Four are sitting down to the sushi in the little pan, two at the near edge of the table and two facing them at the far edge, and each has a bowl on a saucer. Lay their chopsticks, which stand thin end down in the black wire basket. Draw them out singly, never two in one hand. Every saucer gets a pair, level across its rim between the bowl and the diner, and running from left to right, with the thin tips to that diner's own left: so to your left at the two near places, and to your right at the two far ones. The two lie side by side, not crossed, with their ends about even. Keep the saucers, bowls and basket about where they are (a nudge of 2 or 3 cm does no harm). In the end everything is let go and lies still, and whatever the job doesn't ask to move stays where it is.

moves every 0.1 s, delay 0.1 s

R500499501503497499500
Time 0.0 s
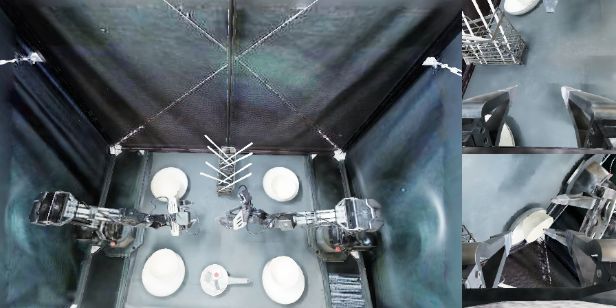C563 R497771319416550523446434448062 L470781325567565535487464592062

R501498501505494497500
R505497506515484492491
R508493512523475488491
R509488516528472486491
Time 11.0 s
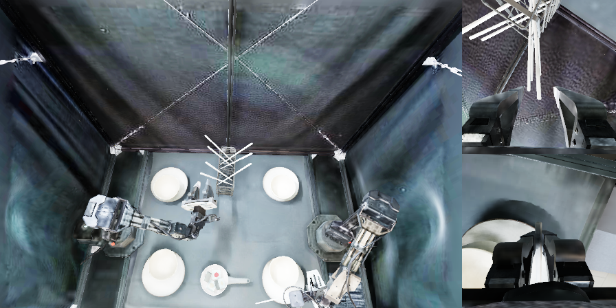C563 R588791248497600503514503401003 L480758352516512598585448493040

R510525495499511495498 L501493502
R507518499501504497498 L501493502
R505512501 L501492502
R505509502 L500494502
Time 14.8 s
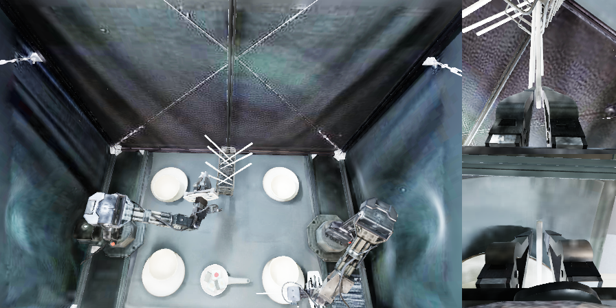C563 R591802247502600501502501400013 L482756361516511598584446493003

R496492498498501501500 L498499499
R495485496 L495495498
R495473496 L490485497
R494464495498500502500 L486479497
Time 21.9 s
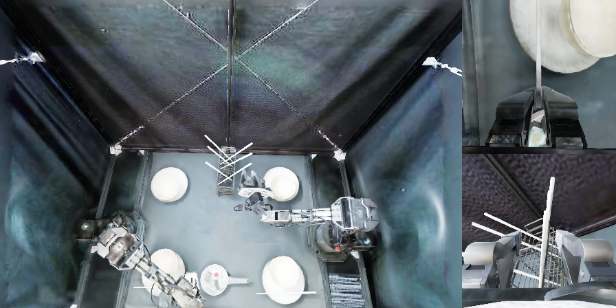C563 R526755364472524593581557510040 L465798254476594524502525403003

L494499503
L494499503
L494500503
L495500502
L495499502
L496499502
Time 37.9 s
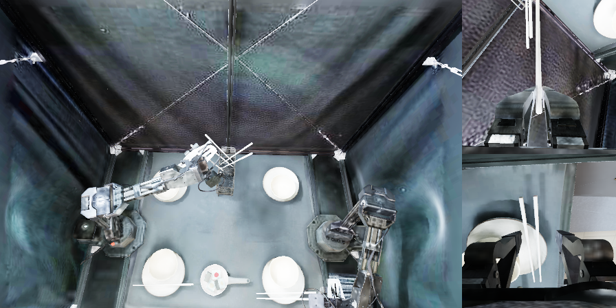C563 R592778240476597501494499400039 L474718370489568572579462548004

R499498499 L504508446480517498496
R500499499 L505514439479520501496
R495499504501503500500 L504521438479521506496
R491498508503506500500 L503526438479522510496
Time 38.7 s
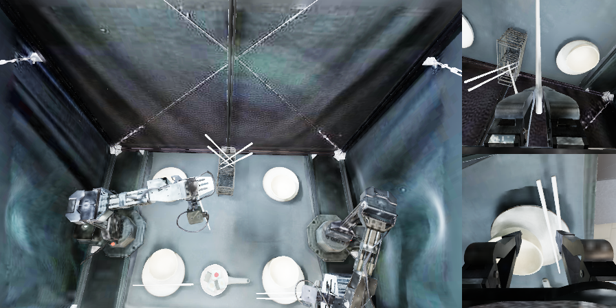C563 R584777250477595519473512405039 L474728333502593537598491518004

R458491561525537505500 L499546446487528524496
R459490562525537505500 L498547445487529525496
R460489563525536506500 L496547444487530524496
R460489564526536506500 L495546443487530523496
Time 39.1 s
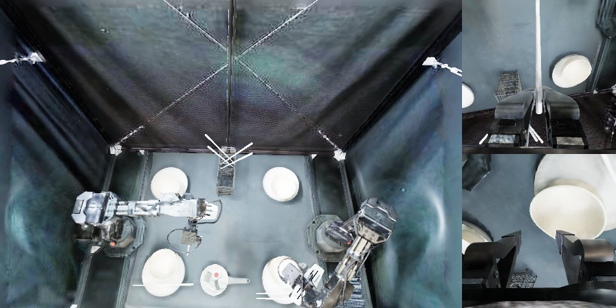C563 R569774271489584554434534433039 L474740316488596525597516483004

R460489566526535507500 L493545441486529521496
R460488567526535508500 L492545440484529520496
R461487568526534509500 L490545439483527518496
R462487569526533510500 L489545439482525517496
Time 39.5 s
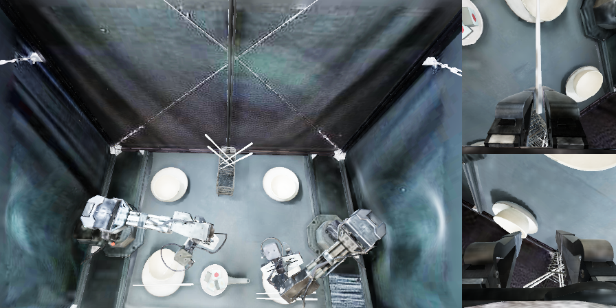C563 R556771290508566575413541472039 L473752300476596517582529451004

R464487571526532512500 L488546440482524516496
R465485573526530513500 L486546440481523516496
R466484575527528515500 L485547441481524515496
R468483575527526516500 L484548442481525514496
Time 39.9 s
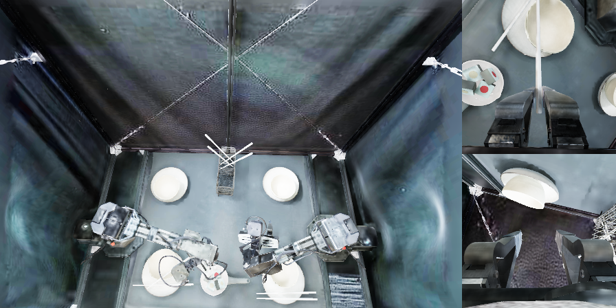C563 R541766318534542584407527525039 L471768278463593505555526421004

R469483576528523518500 L483548444482527512496
R469484577529521519500 L482548445483529510496
R470484578530516521500 L481545449485529508496
R471484578531513521500 L480543454486529506496
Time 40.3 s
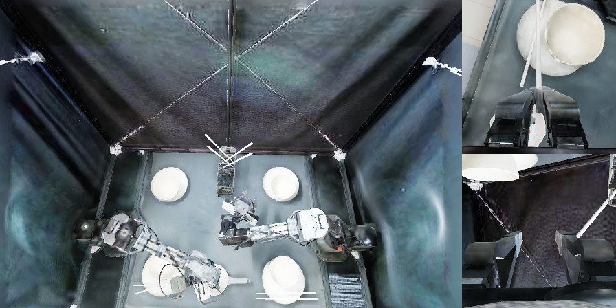C563 R528762344550523583416493553039 L468783260455589500522511403004

R476483574529509520500 L484537468490520504496
R480484570528506518500 L486532480494512504496
R494487556520503512500 L490523491498505504496
R507490544511502507500 L491515496499502504496
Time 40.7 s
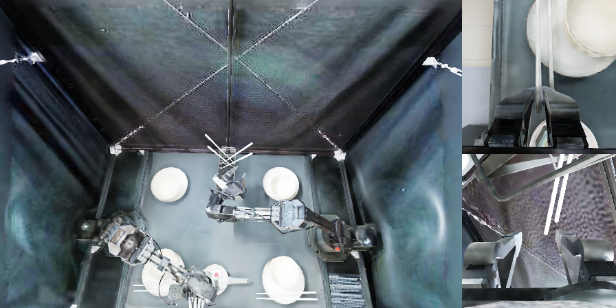C563 R520758369556508583427457553039 L465794250454589501499501400004

R510492526505501504500 L490509498500501504496
R508493514503500502500 L490506498500501504496
R506493506 L490505498500501504496
R504491503 L490504498500501504496
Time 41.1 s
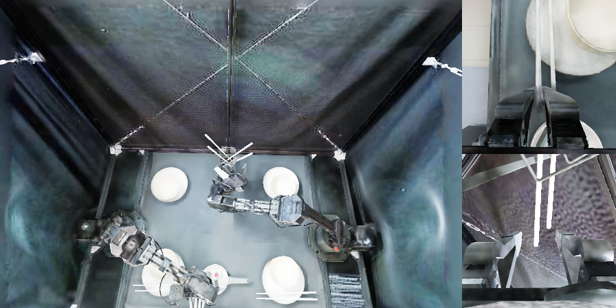C563 R521758378556505583429451551039 L465796249454589501498500400004

R504491503 L490504498500501504496
R505490502 L489505498500501504496
R505490502 L490505498500501504496
R505491502 L490504498500501504496
R504490502 L490504498500501504496
R504490503 L490504498500501504496
R504491502 L490504498500501504496
R504491502 L490504498500501504496
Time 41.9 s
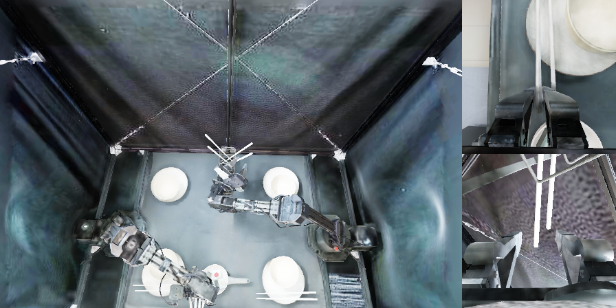C563 R521758378556504583429451550039 L465796249453588501498500400004

R504490502 L492503498500501503496
R504491502 L493503498
R504491502 L493503499
R504491502 L493503499
R504491502 L493503499
R504491502 L493503499
R504491502 L493502498
R504493502 L493502498
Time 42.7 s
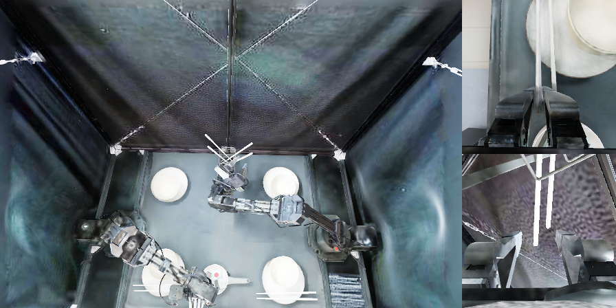C563 R521757378556504583429450550039 L464797249453588501498500400004

R503496502 L494502499
R501498501 L494502499
L494502499
L494502499
L494502499
L494503499
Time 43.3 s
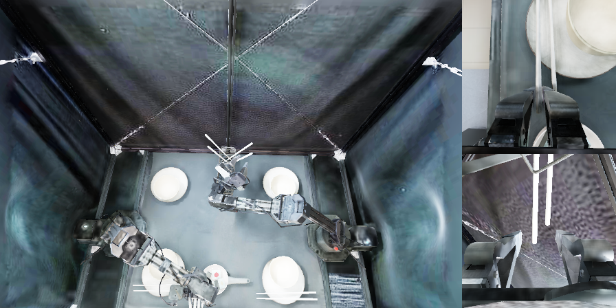C563 R522756379556504583430450550039 L464797249452588501498500400004

L496502499
L498501500
hold
hold
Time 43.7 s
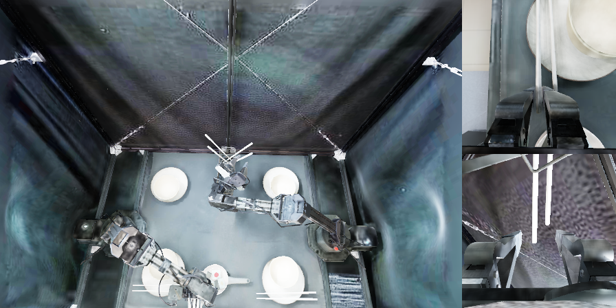C563 R522756379556504583430450550039 L463797249451587502497500400004

hold
R504500505 L498504501
R507501510 L497507502
R511502516 L498508502499500500496
R513502518 L498508502
R510501515 L499506502
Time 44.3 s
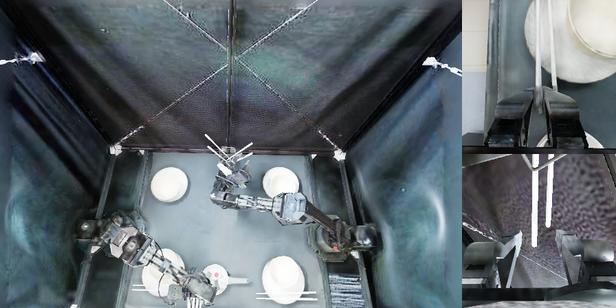C563 R524756381556504583430449550039 L462799249451587502497500400004

R506501510 L500503501
R503502505499500500460 L500502501500500500514
R500502501499500500460 L501501501500500500508
R500501501500500500475 L502501501500500500505
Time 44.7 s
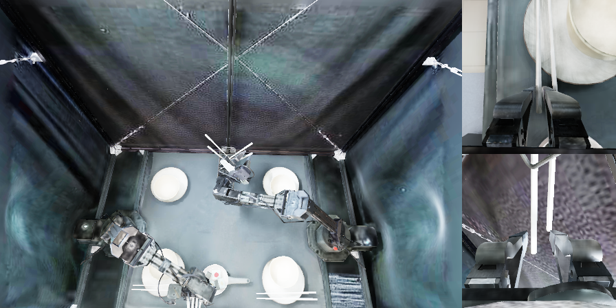C563 R527756385557504582430449551015 L461800249450587501496499400010

R500501500500500500495 L502500501
R500502500499500500495 L502500501
R500502500499500500495 L502500501
R502498499 L505493500
R504494499499500499495 L508485499499499498500
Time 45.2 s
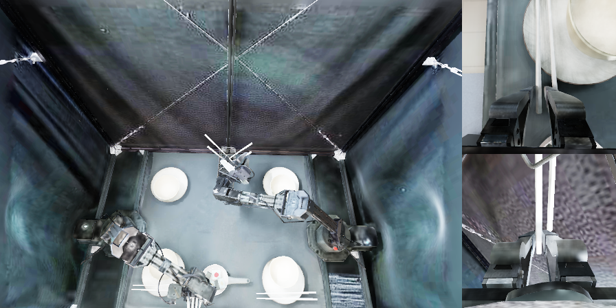C563 R527756385557504582430449551006 L461800250450587502496500400012

R509484499 L512474498
R513478499 L514465498
R518466499 L516457499499499497507
R522459500 L517454500499499497507
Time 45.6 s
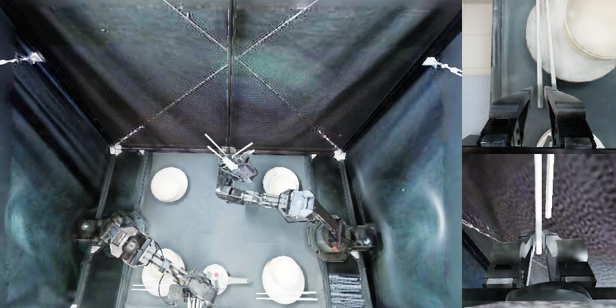C563 R531749385557505582430449551006 L463794249449586502495499400014

R523451500 L516458501499498497517
R523447500 L514462501499498497513
R521450500 L512471501499498497515
R518454500 L509478501499498497509
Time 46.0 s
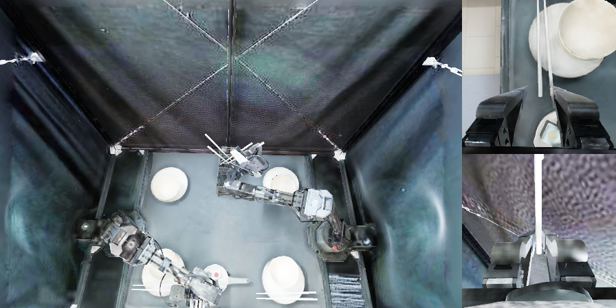C563 R539731385557505582430449551006 L466783249449586502495500400032

R512468501500499499495 L508485501499498497505
R507478501 L506488501499498497500
R502490501 L506490501499498497500
R499497502 L506491501499498497500
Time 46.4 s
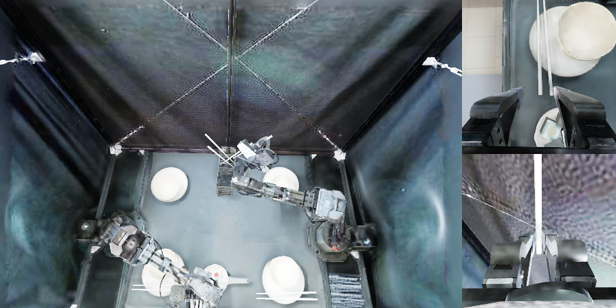C563 R544719384556505582430449551006 L467781249449586503495500400039

R497501502 L506491501499498497500
R497502502 L506491501499498497500
R497502502 L506491501499498497500
R497502501 L506491501499498497500
R497502501 L506491502499498497500
R497502502 L506491502499498497500
R497502502 L506491501499498497500
R497502502 L506491502499498497500
R497502501 L506491502499498497500
R497502501 L506491502499498497500
R497502501 L506491501499499497500
R498503502497499501495 L507490506501496496500
R499504502495498503495 L509489512503494495500
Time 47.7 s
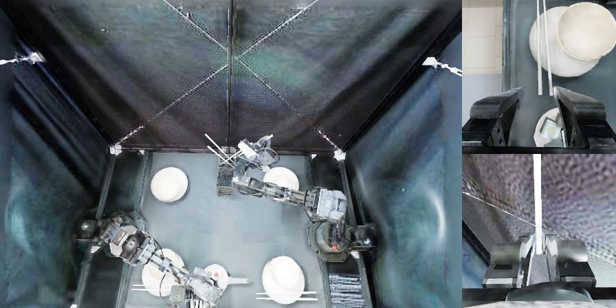C563 R544718385556505583430449551006 L467780249449586503495500400039

R500508502484494507495 L513485532510486493500
R501510501475491511495 L516481550517478491500
R499514500468486508495 L517479564521473489500
R497519499464482503495 L517478568523471488500
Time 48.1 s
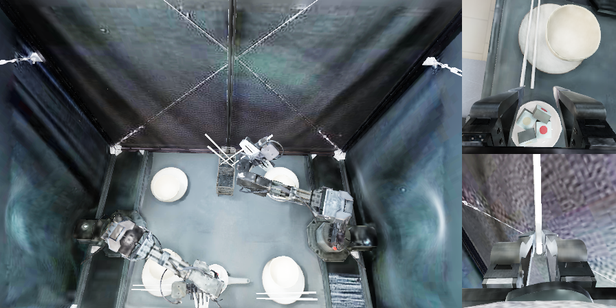C563 R544721385548527583429456555006 L470777259454588507513515402039

R495525499464478495495 L515478569523471486500
R495528499466475489495 L514479569523471485500
R495531500469472484495 L514479570522471484500
R496535500471470481495 L514479570521471483500
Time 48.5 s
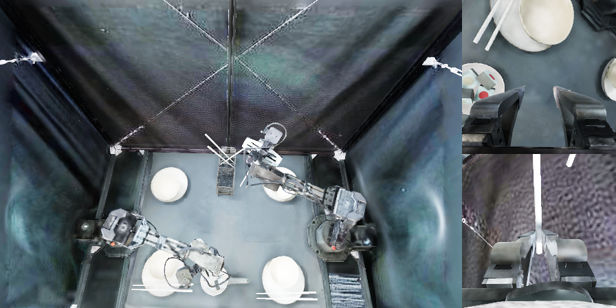C563 R544728385530558576412487545006 L475772282463591518550536421039

R497538499473469479495 L513479570521471481500
R498539499475468479495 L513478570521471480500
R498540499477466479495 L512479570521472480500
R498540498479465480495 L511479570521473479500
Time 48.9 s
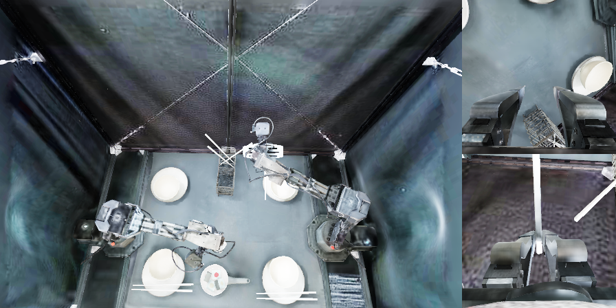C563 R543740385520574564403523504006 L480766305473591531581539455039

R498541498480464481495 L510477571521474478500
R497540497481463482495 L509476571521474477500
R497539497483462485495 L508476571521475477500
R496539497483462486495 L508476572521477476500
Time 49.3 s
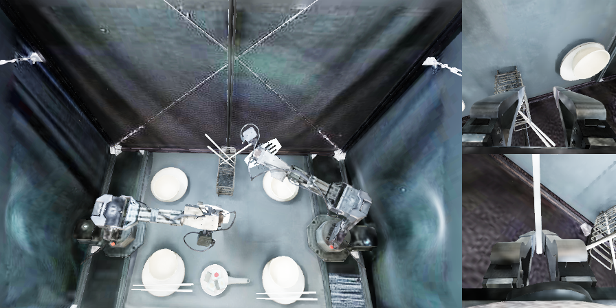C563 R543753384512584554423542452006 L483761328483587546597523493039

R496538497484462489495 L508475572521479476500
R496539497484463492495 L507474572521480475500
R496543497484464495495 L506473573521481475500
R497544496484465498495 L505473573521483475500
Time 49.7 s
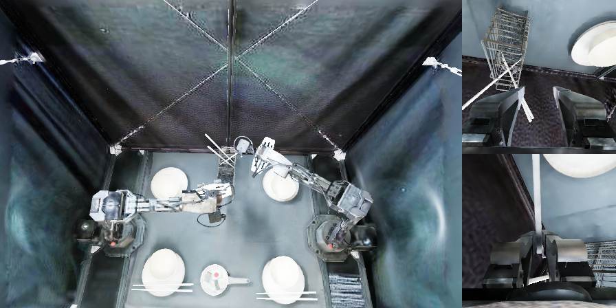C563 R543762384503590543459541418006 L486755349490579560598497519039

R497552493482469504495 L505475569520486477500
R498559490480473508495 L503478566519488479500
R500561486478486513495 L502489553513493486500
R500561483477497517495 L501502541507497493500
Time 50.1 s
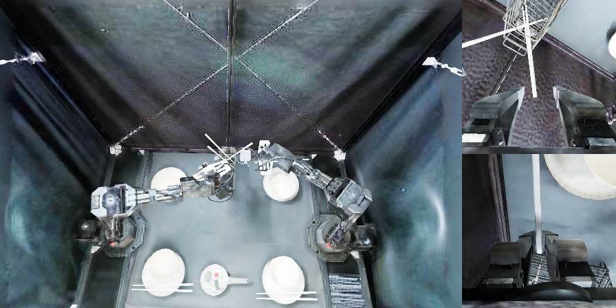C563 R543779382485597521502522402006 L488749374498564577587463534039

R499553485482504514495 L501505525504499497500
R499545489487506509495 L501503516503499498500
R498532492492505505495 L501500509
R498522493494503502495 L501498506
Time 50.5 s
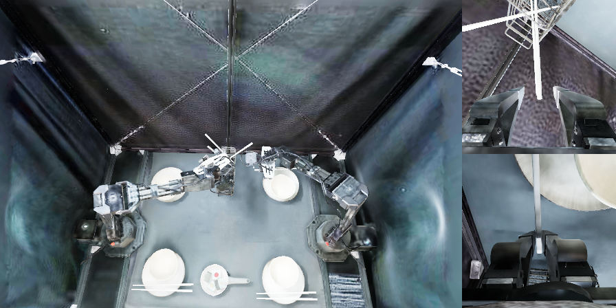C563 R544793379471596505501506400006 L488751381498562579585459534039

R498515495496502501495 L500497506
R499512495497502500495 L500496506
R499510496497502500495 L500497506
R499510495497502500495 L500497506
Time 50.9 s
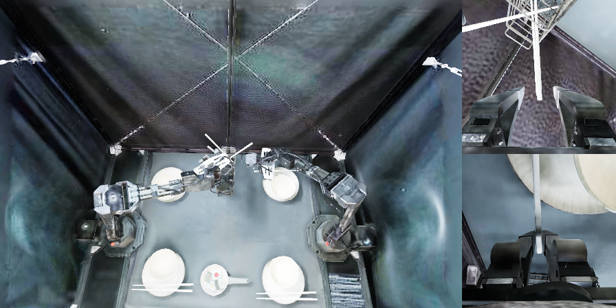C563 R543796379470595504500504400006 L488751381498562579585459534039

R499509495497501500495 L501497506
R499509495496501500495 L500497506
R499509495497502500495 L501497506
R499509496497502500495 L500497506
R498509496497502500495 L500497506
R499509495497502500495 L500497506
R499509496497502500495 L501497506
R498508496497501500495 L500497506
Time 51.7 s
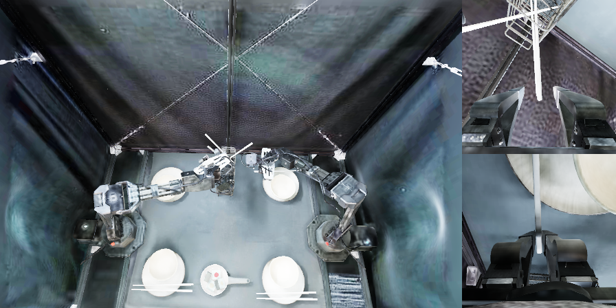C563 R543796379470595504500504400006 L488751381498561579585459534039

R499508496497502500495 L500497505
R499508496497502500495 L500497504
R499509496497502500495 L500497504
R498508496497502500495 L500497504
R499508496497502500495 L500497503
R498509495496502500495 L501498502
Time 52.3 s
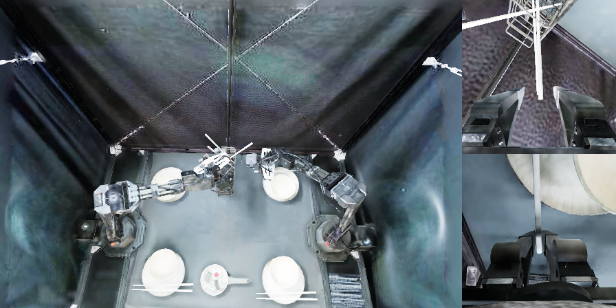C563 R544796379470595504500504400006 L488750382499561579584458534039

R499508496497502500495
R499508496497502500495
R498508497497502501495
R498508497497502501495
R498508496497502500495
R499509496497502500495 L501498500
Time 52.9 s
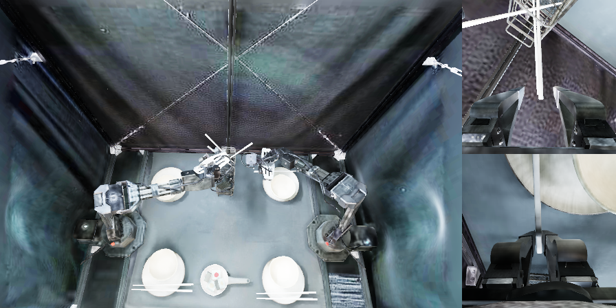C563 R543796379470595504500504400006 L488750383498560580584458534039

R499508497497501500495
R498508496497502500495
R499508496497502500495
R498508496497502500495
R498508497497502500495
R498508496497502500495
R497513494496502501495 L500504505499501499500
R496518492495502501495 L500509510498501499500
R497521491495503500495 L498513515
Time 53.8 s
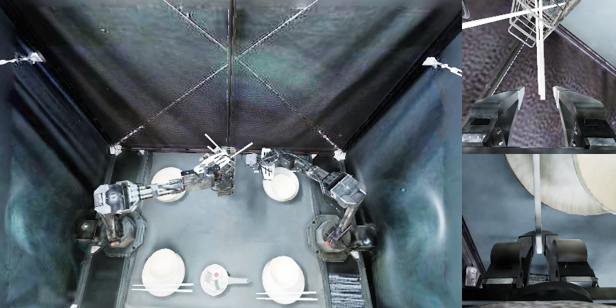C563 R543796379470595504500504400006 L489750383500560580584457533039

R497521490495503500495 L497517517497500500500
R497517491496502500495 L497515513
R497514492496502500495 L497513509
R497511493497502500514 L497509504499501502460
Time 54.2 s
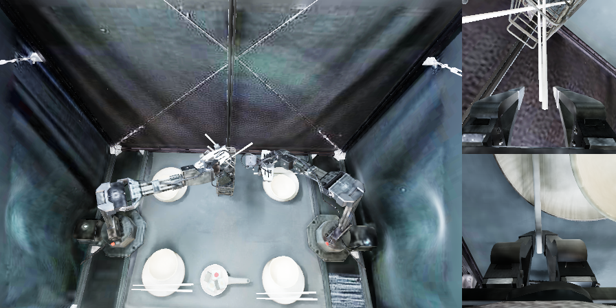C563 R543800378470595503498502400006 L489754389501562579583455534039

R498511492497501500507 L497507500499501502460
R497510492496501500500 L496506499499501502475
R497510492496501500500 L497506499499500502494
R497509493497501500500 L496506499499500502494
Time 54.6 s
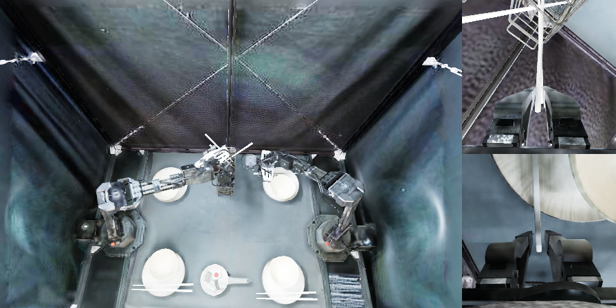C563 R543800378469595503498502400012 L489754390502562578583455533006

R497509494497501500500 L496505499499500502494
R497509494497501500500 L496506499
R498500497498501500500 L494499499
R498492500499501501500 L492491499499500501494
R499480500 L489481499
R499468501 L486472500
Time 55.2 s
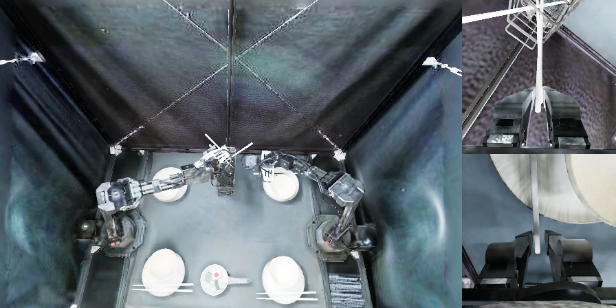C563 R544800377471596502499501400012 L489754389502562578584456533006

R501463501499503501508 L483458501
R502461502499503501508 L480450502
R501465501499502502516 L478443501
R501471501499501502512 L477440502501499499494
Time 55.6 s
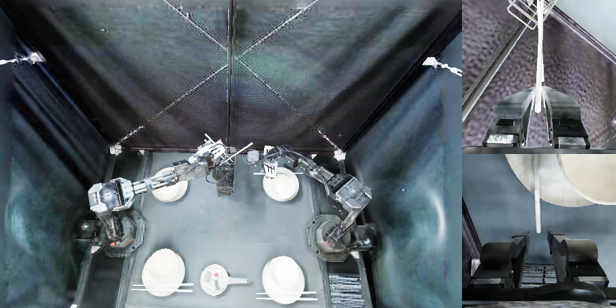C563 R545788377471596502499502400019 L484744390501563578584458533006

R499480501499502502515 L479444501
R497487500499502502509 L481448501
R496494500499502502505 L486461500
R496497500 L489470500
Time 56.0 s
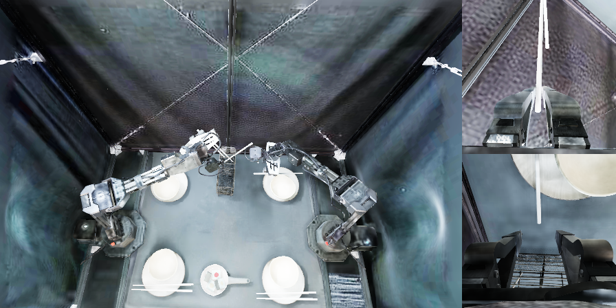C563 R547780377470595502499502400039 L478724391500562578584458533006

R496499501 L493483499
R495499501 L495490500
R495499501498502502500 L497494499
R495499500 L497495499
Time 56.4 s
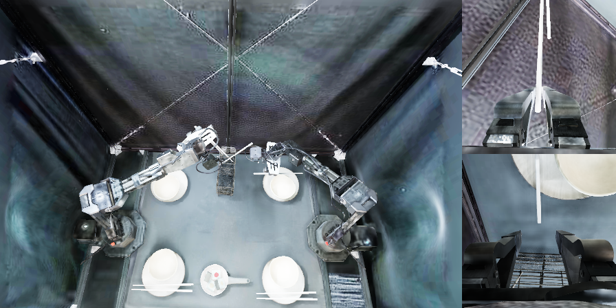C563 R547780378470595502499502400040 L476719391501562578584457533006

R495500500 L497496499
R495500501 L497496499
R495500500 L497496499
R495501500 L497496499
R495501500 L497497499
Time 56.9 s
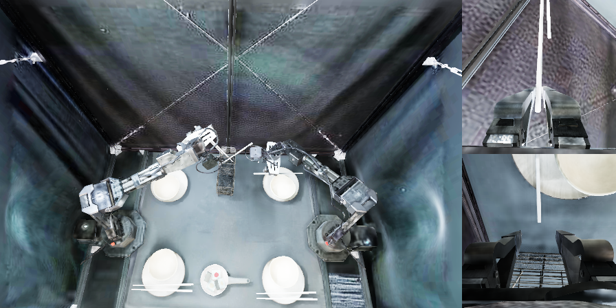C563 R547779378470595502499502400040 L476719391501562578584457533006

R495501500 L498498500
R495501500
R495501500
R495501500
R495501500
R495501500
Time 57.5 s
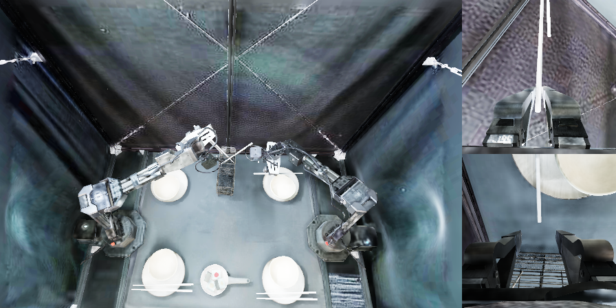C563 R547779378470595502499502400040 L476718391501562578584457533006

R497502500
R498502500
R499502501
R499502500
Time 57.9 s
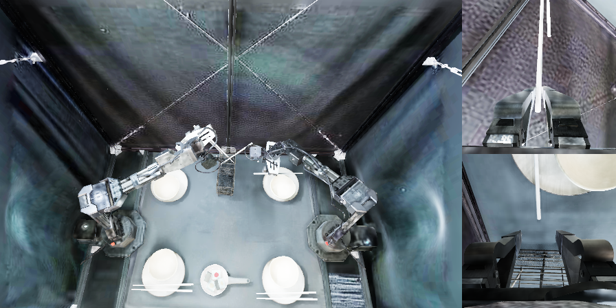C563 R546779378469595502498501400040 L476718391501562578584457533006

R499502500
R499503500
R499503500
R499503500
R499503500
R499503500
R499502500
hold
L498501500499499498495
R500502499 L495503500497498496495
R498501499500502498500 L485507498490493486495
R497500500500503496500 L477510497484490478494
R490495499503509489500 L471515495479487475494
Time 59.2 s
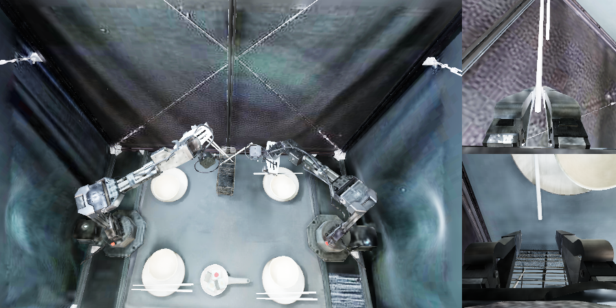C563 R546779378470595503495501400040 L473719390505567574577451540006

R485491497505514484500 L468520493476486475495
R481488496508519483500 L467529491473487478495
R481486499510523483500 L466535490472487480494
R484487502513528486500 L464543489472489484494
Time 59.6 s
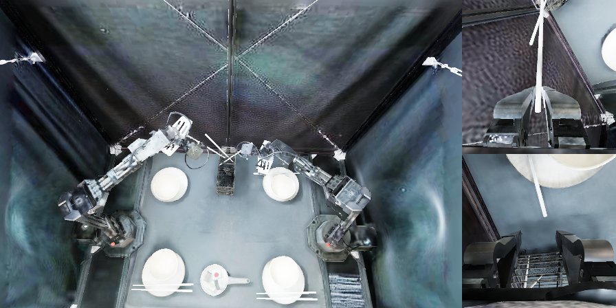C563 R542775378488598513472509404040 L460725389516583554553447566006

R485487503515530488500 L463547489472490486494
R486487504518532491500 L463550488472490487494
R486487504520533493500 L462552487472489487494
R486486504523533496500 L463552487474485485494
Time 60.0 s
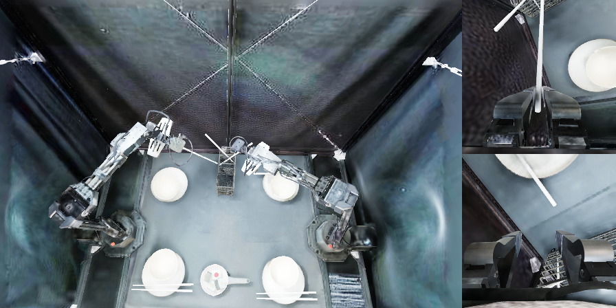C563 R537772379507596527441526424040 L447737386524592531537462585006

R485485504525532497500 L464552486475481484494
R485485504528531500500 L467552487476477484494
R486484504530530501500 L469552487476474483494
R486483504533528504500 L470553488476475484494
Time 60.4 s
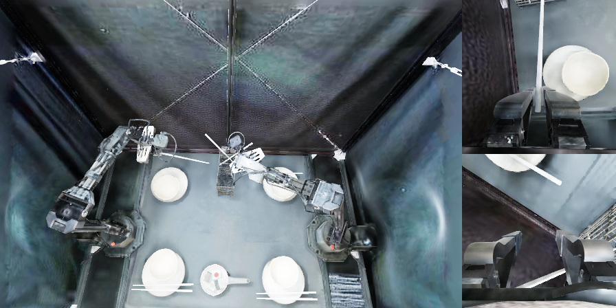C563 R532768381526585545416543467040 L432754383535593510511485598006

R486483503535527505500 L469555488477476485494
R486483502537525508500 L471559489479485488494
R486483502538524509500 L471562490481493491494
R486482502540521511500 L476560489484504494494
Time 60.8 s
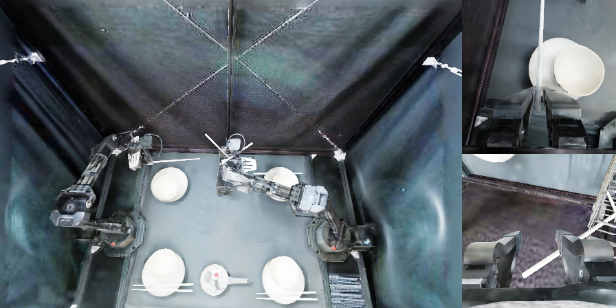C563 R528765383541566563410539518040 L420772380549587500483509598006

R487481502541520513500 L479556489487511496494
R487481502542517515500 L488545489491511497494
R487481502543515517500 L494538491493507498494
R488481502541511517500 L499525493496503498494
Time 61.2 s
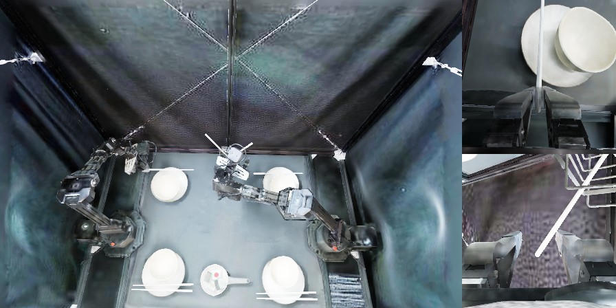C563 R523760385552538576418498557040 L410791378551585484493522597006

R489482501538509516500 L502517493496501498494
R498486509527505511500 L502509494496500498494
R507491516517502506500 L504507493496500498494
R508492514509500502500 L504505494497500498494
